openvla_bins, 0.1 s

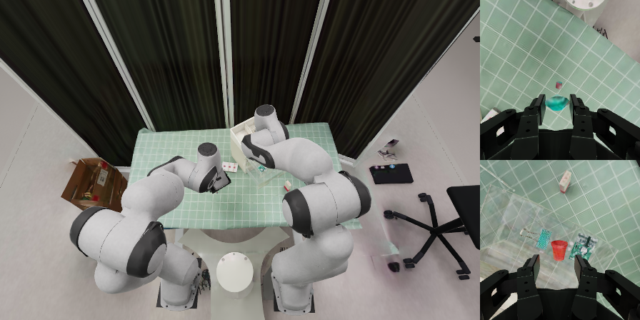R 129 -23 1237, 11 50 86, -50 77 -39, 45. L -118 129 1195, -1 51 86, -83 48 -29, 30. Camera 1265, 0 -51 -86

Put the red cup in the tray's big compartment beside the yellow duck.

128 132 133 127 128 128 135 128 128 128 128 128 128 1
